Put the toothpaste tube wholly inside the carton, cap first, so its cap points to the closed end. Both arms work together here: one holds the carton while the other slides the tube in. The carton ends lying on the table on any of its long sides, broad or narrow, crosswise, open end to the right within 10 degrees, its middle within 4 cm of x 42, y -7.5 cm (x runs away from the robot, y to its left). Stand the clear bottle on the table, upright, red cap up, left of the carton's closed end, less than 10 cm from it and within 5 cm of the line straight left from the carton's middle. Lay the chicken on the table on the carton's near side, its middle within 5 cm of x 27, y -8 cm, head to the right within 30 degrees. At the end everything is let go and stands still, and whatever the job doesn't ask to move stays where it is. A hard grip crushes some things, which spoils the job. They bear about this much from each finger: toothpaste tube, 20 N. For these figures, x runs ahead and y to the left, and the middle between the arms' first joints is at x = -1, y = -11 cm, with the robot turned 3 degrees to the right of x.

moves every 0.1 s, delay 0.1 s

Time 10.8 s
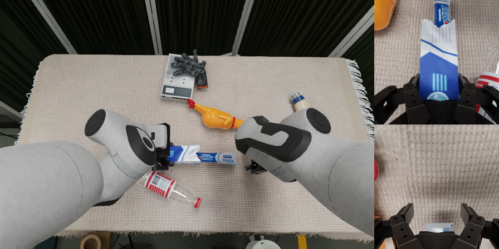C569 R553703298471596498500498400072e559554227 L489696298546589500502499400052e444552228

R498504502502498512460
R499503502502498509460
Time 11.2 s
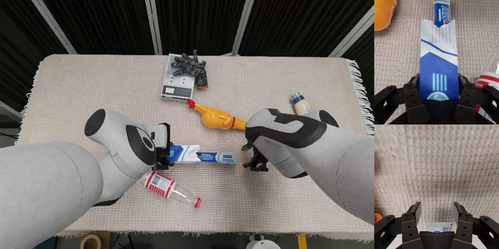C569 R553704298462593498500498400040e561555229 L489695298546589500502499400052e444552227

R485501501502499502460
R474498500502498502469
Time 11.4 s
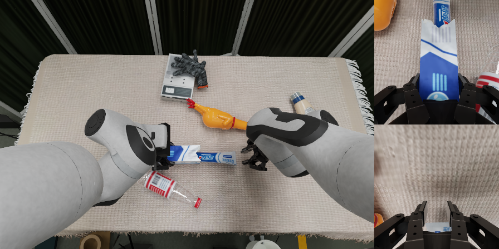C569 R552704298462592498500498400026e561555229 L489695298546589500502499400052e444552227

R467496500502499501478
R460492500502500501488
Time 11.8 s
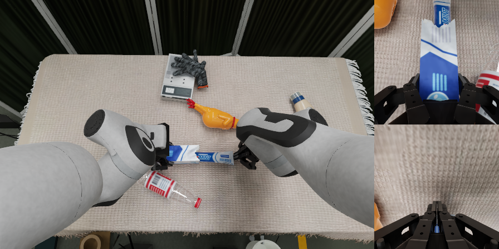C569 R542703299460592497503498400001e558555229 L488696298546589501503500400052e444552227

R447483498 L504499498
R451484498503502499500 L504499498
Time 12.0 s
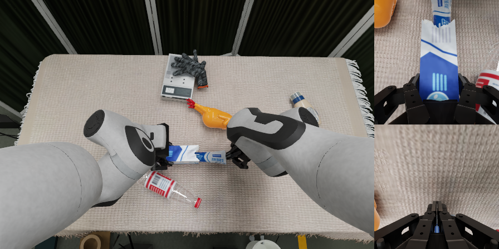C569 R535702299459591496503497400001e557554228 L488696298546589501502500400052e444552227

R457487498503502498499 L502499499
R464491498503502498499
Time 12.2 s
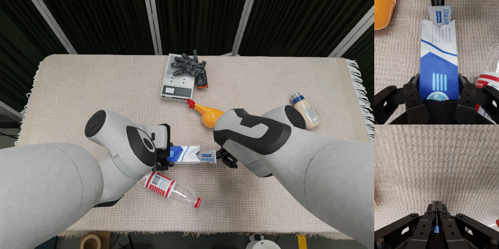C569 R527700299459591496504497400001e554554227 L489696298546589501502500400052e444552227

R469493498503503498499
R475495499503503499499
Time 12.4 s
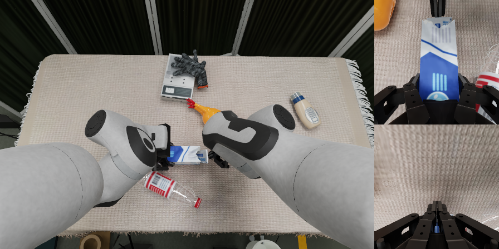C569 R519699298460591496504497400001e552553226 L489696298546589500502500400052e444552227

R479495500503503499499
R482496501503503499499
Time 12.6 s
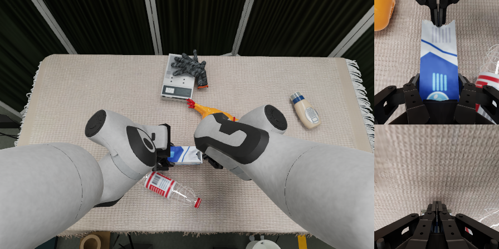C569 R515698298460591496504497400001e551553226 L489696298546589500501499400052e444552227

R484496501503503499499
R490497502503503499499
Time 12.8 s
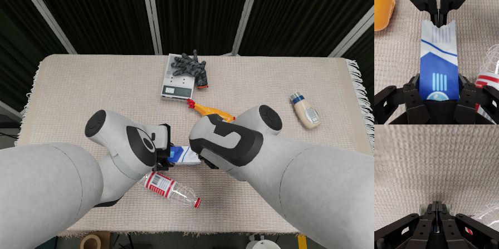C569 R513698297460591496504497400001e550553226 L489696298546589500502499400052e444552227

R495498502503502499499
R500499503503502499499
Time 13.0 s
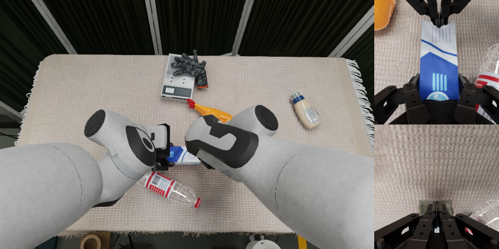C569 R511698297460591496504497400001e550553226 L489696298546589500502499400052e444552227

R502499503503502499499
R502499502503502499499
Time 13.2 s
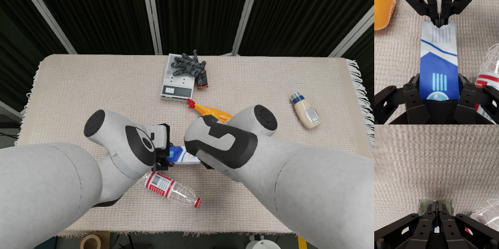C569 R511697297460591496504497400001e550553225 L489696298546589500502499400052e444552227

R502499502503502499499
R510499501503502499499
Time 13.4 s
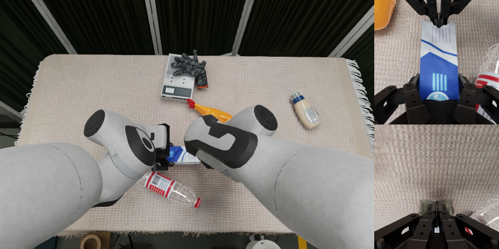C569 R511697298460592497502498400001e550553225 L489696298546589500502499400052e444552227

R518499500
R527497498
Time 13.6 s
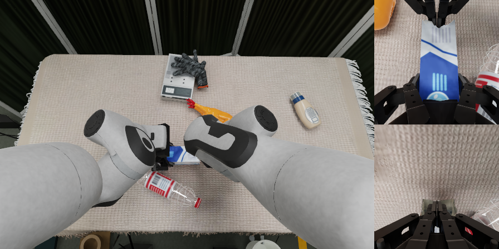C569 R511697299460592499501499400001e550553225 L489696298546589500502499400052e444552227

R534495497
R535489502501500500499 L500505505
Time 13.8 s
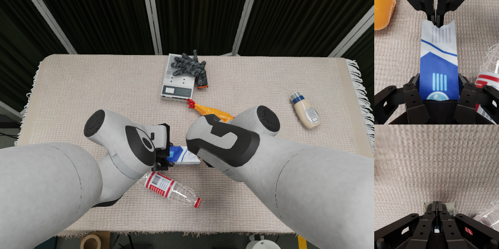C569 R514697299460592500500499400001e550553225 L489696298546589500502499400052e444552227

R533484507500500500499 L500511510
R538478520500503501499 L499520511
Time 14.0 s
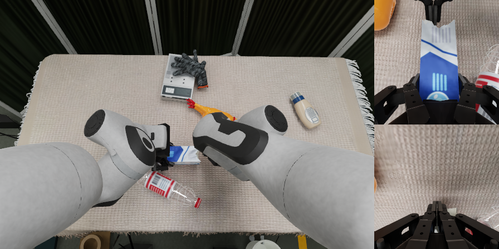C569 R519697301461592501498500400001e551553225 L489695298547588500502499400052e444552227

R544474532499505501499 L499529510
R552472545498508501540 L499532508
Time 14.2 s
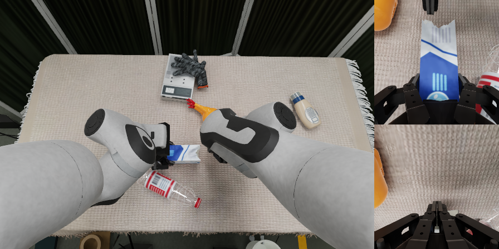C569 R525693306461592504495502400001e553552224 L489697299548588500502499400052e444553230

R557471553498510502540 L498532507
R557474555497511502540 L497525507
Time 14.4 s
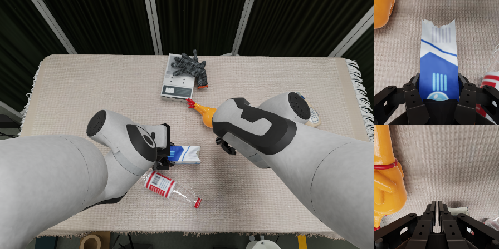C569 R531689311461592506490503401009e555552224 L489700299548588499501499400052e445554232

R556479554497511502540 L497517507
R545492544496508501539 L497511507
